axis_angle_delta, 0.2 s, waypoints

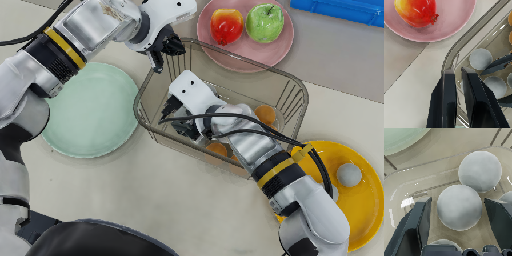R 341 68 20, 25 62 -74, 93 -36 1, 51. L 414 97 122, 39 -46 -80, -75 -66 1, 7. Camera 68 -43 695, 35 12 -93, 33 -94 0

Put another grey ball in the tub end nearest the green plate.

right position: -0.6 -1.7 3.7; rotation: 0.59 0.41 -0.69 0.8; gripper: 5.2
left position: 0.0 0.0 0.0; rotation: 0.49 0.85 0.22 0.1; gripper: 0.0
